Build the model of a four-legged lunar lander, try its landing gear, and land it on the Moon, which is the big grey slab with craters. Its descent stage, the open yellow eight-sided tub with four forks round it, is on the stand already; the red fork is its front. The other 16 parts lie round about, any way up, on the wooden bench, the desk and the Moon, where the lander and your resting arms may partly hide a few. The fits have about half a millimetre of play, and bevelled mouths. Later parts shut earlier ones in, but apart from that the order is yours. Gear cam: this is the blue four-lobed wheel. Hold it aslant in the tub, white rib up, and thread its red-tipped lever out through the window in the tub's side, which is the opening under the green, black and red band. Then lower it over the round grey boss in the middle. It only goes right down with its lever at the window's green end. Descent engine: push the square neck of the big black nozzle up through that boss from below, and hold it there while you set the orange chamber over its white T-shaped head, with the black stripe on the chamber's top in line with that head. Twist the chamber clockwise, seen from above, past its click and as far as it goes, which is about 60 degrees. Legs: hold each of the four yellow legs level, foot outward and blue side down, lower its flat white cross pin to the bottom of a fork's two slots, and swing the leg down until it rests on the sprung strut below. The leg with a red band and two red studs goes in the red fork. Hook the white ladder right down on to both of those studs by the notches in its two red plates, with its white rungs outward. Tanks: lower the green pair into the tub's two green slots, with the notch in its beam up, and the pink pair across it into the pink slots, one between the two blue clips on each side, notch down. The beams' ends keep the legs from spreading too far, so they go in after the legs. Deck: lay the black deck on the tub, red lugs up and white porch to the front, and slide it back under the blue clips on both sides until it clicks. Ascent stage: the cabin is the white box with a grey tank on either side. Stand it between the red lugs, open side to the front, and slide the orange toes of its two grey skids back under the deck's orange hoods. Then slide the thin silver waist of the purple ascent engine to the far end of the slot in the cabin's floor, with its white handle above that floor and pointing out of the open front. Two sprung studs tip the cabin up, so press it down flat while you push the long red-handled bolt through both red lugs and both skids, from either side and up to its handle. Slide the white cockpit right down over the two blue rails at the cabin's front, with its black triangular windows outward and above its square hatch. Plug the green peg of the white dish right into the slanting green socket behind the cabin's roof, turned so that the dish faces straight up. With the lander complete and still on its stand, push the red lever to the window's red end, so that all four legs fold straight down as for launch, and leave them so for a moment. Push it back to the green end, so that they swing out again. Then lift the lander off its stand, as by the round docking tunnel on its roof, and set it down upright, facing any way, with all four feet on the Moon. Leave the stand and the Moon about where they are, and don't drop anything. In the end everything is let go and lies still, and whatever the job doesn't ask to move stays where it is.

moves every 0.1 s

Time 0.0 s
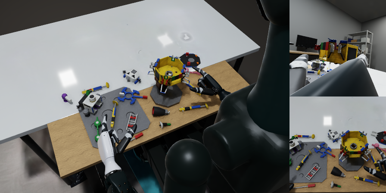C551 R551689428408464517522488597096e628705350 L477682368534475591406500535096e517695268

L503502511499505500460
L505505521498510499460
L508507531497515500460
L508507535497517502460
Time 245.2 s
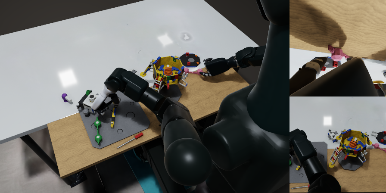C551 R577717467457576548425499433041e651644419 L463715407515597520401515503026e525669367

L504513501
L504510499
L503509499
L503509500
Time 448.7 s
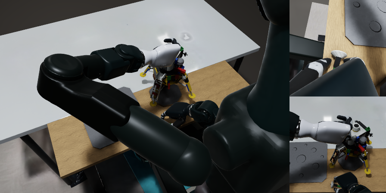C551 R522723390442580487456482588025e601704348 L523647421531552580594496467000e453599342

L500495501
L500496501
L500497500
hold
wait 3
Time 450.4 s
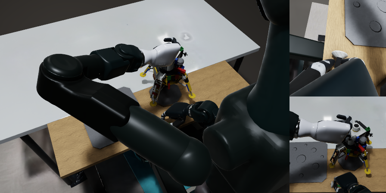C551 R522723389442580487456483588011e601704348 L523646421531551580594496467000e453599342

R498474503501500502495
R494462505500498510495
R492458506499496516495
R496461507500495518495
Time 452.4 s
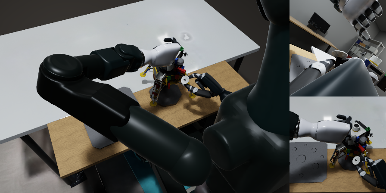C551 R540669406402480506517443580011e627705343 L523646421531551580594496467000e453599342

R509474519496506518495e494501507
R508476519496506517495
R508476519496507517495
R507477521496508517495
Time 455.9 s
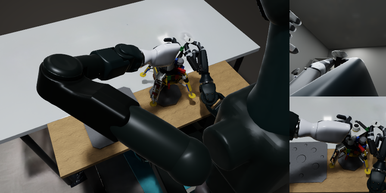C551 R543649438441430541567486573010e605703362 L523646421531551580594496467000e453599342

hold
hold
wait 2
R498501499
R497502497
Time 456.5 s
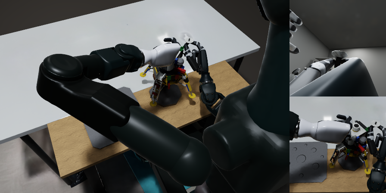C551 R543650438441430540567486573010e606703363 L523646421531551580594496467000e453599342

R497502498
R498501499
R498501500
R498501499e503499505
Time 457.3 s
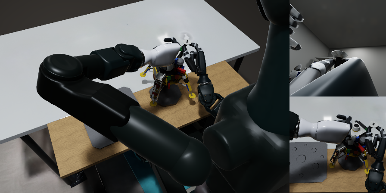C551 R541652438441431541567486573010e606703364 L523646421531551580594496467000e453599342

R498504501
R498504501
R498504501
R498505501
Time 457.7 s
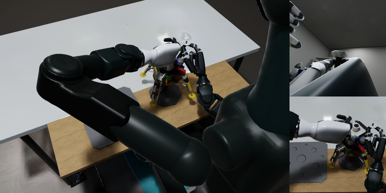C551 R541653438441430540567486573010e606703365 L523646421531551580594496467000e453599342

R497506501
R497506501e503499505
R500500500500500500496
R500500500
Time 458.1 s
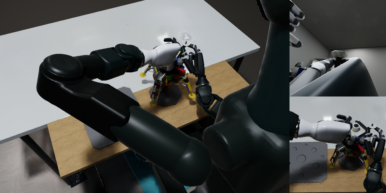C551 R540653438442430540567486573010e607703366 L523646421531551580594496467000e453599342

hold
hold
hold
R501501500499500501496
R501502500498499502496
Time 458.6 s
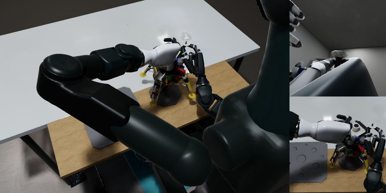C551 R541653438442430541567487573010e607703366 L523646421531551580594496467000e453599342

R499501500
R498501500500500500496
R498501500
R498502500
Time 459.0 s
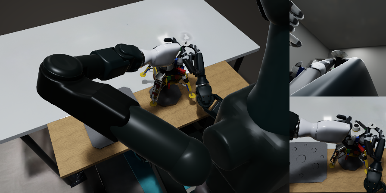C551 R540654439442430541567487573010e607703366 L523646421531551580594496467000e453599342

R498502500
R498502500
R498502500
R499501500
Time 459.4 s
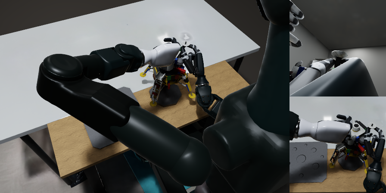C551 R540654439442429541567487573010e607703366 L523646421531551580594496467000e453599342

R499501500
R499501499
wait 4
R500502501
R500503502
R499503501
R498503501
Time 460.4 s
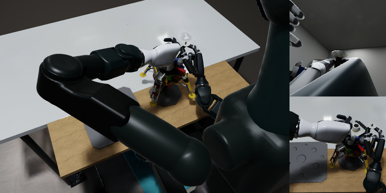C551 R540654439443429540567487573010e606703366 L523646421531551580594496467000e453599342

R498503501
R498504501
R499504501
R499504502
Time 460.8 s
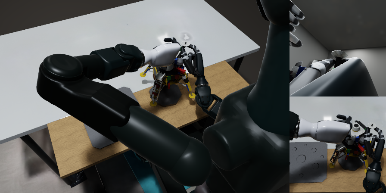C551 R540654439443428540567487573010e606703366 L523646421531551580594496467000e453599342

R499504502
R498503501
R499503501
R499503501
R499503501
R499503501
R500500500
hold
R501500500
R501499499
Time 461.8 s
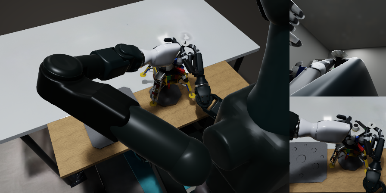C551 R540654439442429540567487573010e606703366 L523646421531551580594496467000e453599342

hold
R502499499
R502500499
hold
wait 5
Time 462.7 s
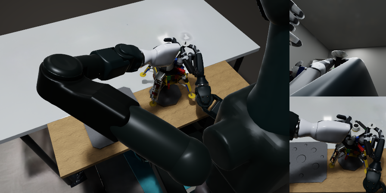C551 R540654439442429541567487573010e606703366 L523646421531551580594496467000e453599342

R502499500500500501519
R503499500500500501519
R503499500500500501513
R502497500
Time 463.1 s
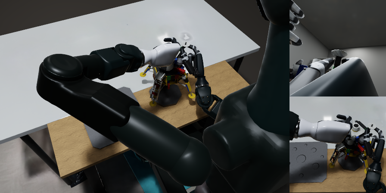C551 R540655439442430541567488573015e607703365 L523646421531551580594496467000e453599342

R504498498
R505500496
R509506494
R511509493
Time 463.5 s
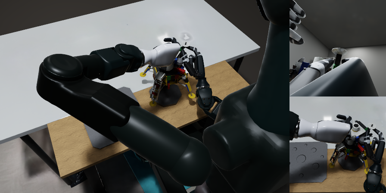C551 R542657438442430541567488573015e608703364 L523646421531551580594496467000e453599342

R511508495
R509506496
R508504496e512501501
R508503496e511500502
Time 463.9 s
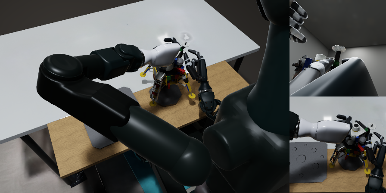C551 R544660436442430542567488573015e611704363 L523646421531551580594496467000e453599342

R508503498
R509503498
R508503497
R507503497
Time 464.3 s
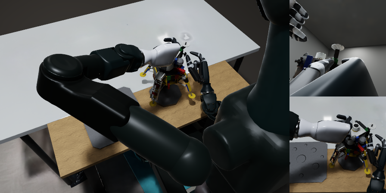C551 R547662435442430541567488573016e614704362 L523646421531551580594496467000e453599342

R504500498
R503498499
R502497499
R502496499
R502496499
R502496499
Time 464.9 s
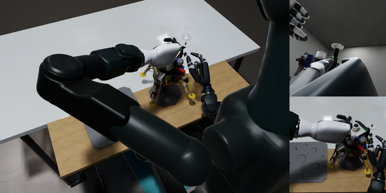C551 R547663435442430541567488573016e615704362 L523646421531551580594496467000e453599342

R501497499
R500498499
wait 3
R508500498 L501509493497497497522
R517500496 L502517486493494494522
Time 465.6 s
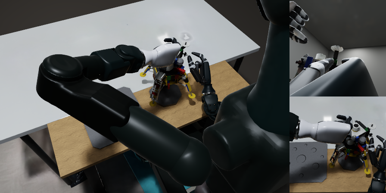C551 R549662434443429541567488573016e616704361 L523647420530552580595493469009e452600342

R525503495 L504528479492492492515
R528506494 L503534477493492492505e488535490
R522506496 L503530481495494493500e490534491
R519506496 L502531483495493493500
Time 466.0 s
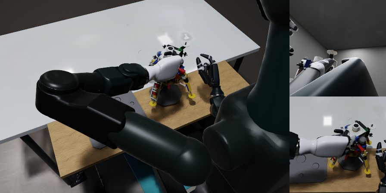C551 R557662432443429541567488573016e624704358 L524657413526555579596483480015e449610339

R519504495 L503533482496491494500
R517503496e521498498 L505532482496493495500
R516503496e520497499 L505535480495492494500e496544490
R514502497 L504535482496490494500e497551488
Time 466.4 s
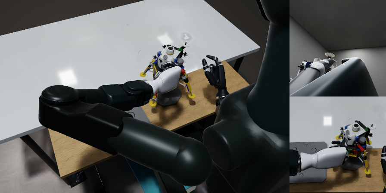C551 R563662430443429540567488574016e630704357 L524667408519555581597477493015e448621337

R513503498 L504534482496491494500
R507503499 L504531486496494496500
R503502500 L503526492497495497500
L502521495498495498500e503530493
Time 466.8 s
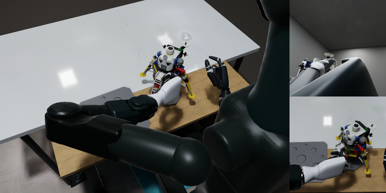C551 R565663429442429541567488573016e632704356 L525676405514557581596473502015e448633335

L502519495498496498500e503529491
L501514496498497498500
L501511500
L500507504
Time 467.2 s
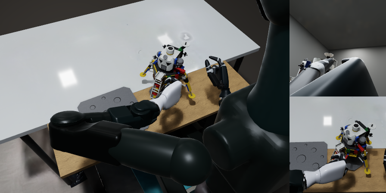C551 R565663429442429541567488573016e632704356 L525681404513558580596471505015e449640333

L501506506
L502506505e503512499
L502506505e503513498
L501507504
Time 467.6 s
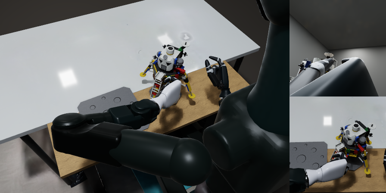C551 R565663429442429541567488573016e632704356 L525682406513558581596471505015e450642333

L501505502
L501503500
L502501499
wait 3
L501503502
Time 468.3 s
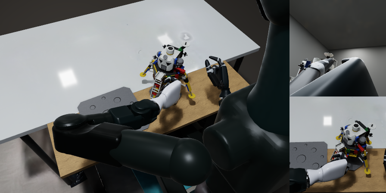C551 R565663429442429541567488573016e632704356 L526683407513558580596471505015e450644333

L502504505
L502504506501500499500
L502504506
L502505505
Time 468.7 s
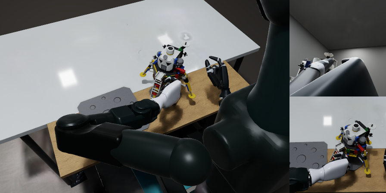C551 R565663429442429541567488573016e632704356 L526685409513558581596471505015e451645334

L502504506
L502504506
L501504506499499499500e504508501
L501503505e503508499
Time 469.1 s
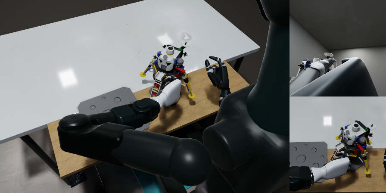C551 R565663429442429541567488573016e632704356 L526686411513557581595471506015e452647335

L502504505
L501505505
L501505504
L500502502
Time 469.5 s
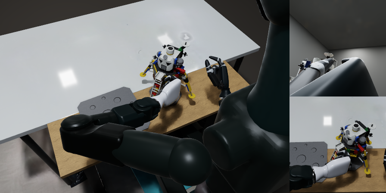C551 R565663429442429541567488573016e632704356 L527688413513558581595471506015e453648336

hold
hold
hold
L500501500500500500482
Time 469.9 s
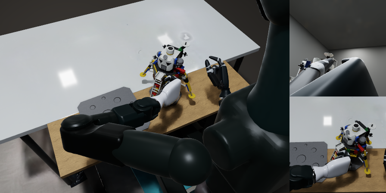C551 R565663429442429541567488573016e632704356 L527688413513558581595470506012e453649336

L500501500500500500482
hold
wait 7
L503499499500497500498
L506499499500494500498
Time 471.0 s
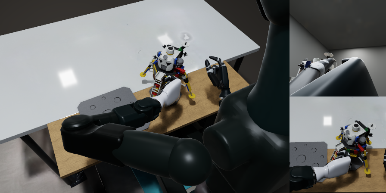C551 R565663429442429541567488573016e632704356 L527688413510558581595470509008e454650336

L507500499500494501498
L508500499500493500498
L509500500500492500498
L508500500500494500498
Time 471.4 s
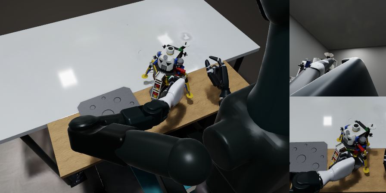C551 R565663429442429541567488573016e632704356 L529688413501558582594471519008e457654339

L508499500500494500498
L509499500500492500498
L508499500500495499498
L509499501500495499498
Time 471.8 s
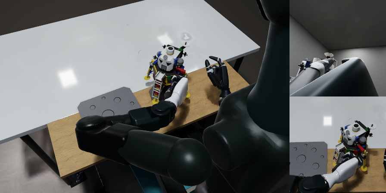C551 R565663429442429541567488573016e632704356 L531688413494558581592471528008e461658342

L509499501501492500498
L509499501501494499498
L509498501500494499498
L508498502500492500498
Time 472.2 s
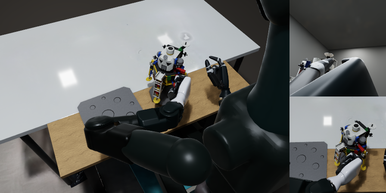C551 R565663429442429541567488573016e632704356 L533688414485558580588471537008e467663344

L508498502500494499498
L508499502500494499498
L508499503501492500498
L510499504501490500498
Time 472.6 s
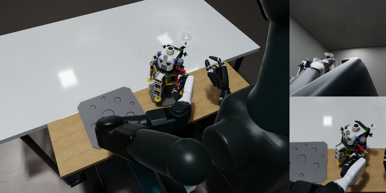C551 R565663429442429541567488573016e632704356 L535688415476558578584471546008e474667348

L510499504500490499498
L508498503500494499498
L508498503500494500498e521514503
L507499504501492500498e526517503
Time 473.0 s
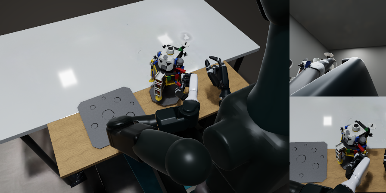C551 R565663429442429541567488573016e632704356 L538688416468558575579472555008e482672350

L507499503501493499498
L504499501
L503499501
L502498501
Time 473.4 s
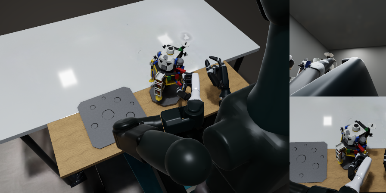C551 R565663429442429541567488573016e632704356 L538688416465557574576471559008e486675351

L502498501
L502498501
L502498501
L502498501
L502498501
L502498501500501500520
L502498501500501500520
L502498501500501500510
hold
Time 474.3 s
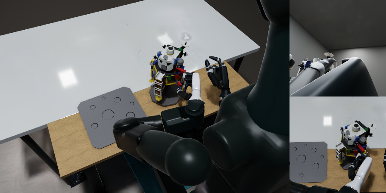C551 R565663429442429541567488573016e632704356 L539688416465558574576471558015e486675351

hold
hold
L498500499500502500500
L498500498500503500500
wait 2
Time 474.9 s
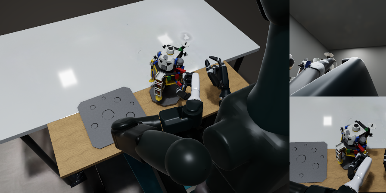C551 R565663429442429541567488573016e632704356 L539688416467557575577471556015e485674351

hold
hold
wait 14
L499499502500500500482
L498499503500500499482
